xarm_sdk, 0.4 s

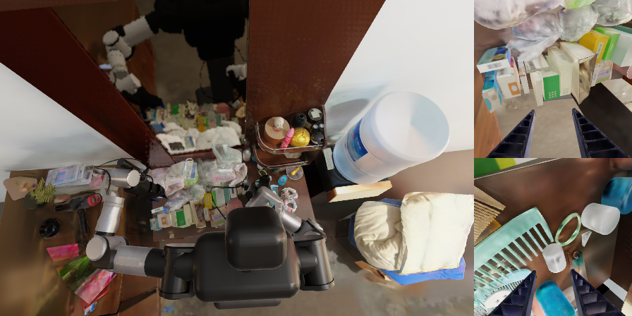R 355 -155 55, 48 -18 -86, 86 -10 50, 41. L 274 382 172, -12 -28 -95, 17 -95 26, 46. Camera 73 16 1331, 32 -1 -95, -6 -100 -1
right.set_servo_cartesian([355.1, -154.6, 54.7, 150.0, 6.3, 79.9])
right.set_gripper_position(341)
left.set_servo_cartesian([273.7, 381.6, 171.8, 164.7, 9.4, 7.6])
left.set_gripper_position(377)

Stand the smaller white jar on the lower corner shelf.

right.set_servo_cartesian([360.2, -150.1, 49.8, 156.6, 19.7, 89.2])
right.set_gripper_position(342)
left.set_servo_cartesian([273.8, 381.8, 171.9, 164.7, 9.5, 7.6])
left.set_gripper_position(367)
